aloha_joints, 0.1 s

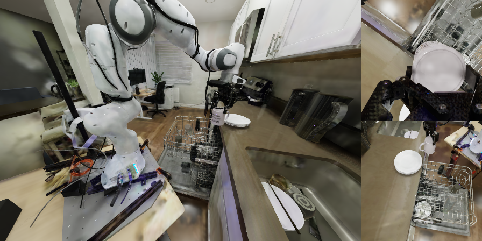R joints -50 7 35 -108 -4 109 0, 541 -154 131, -9 3 -100, 20 98 1, 83. Camera -19 -501 362, 53 72 -45, 81 -58 1
[-0.865, 0.115, 0.614, -1.891, -0.076, 1.899, -0.006, 0.93]

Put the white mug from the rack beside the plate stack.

[-0.867, 0.198, 0.533, -1.791, -0.056, 1.862, 0.443, 0.48]
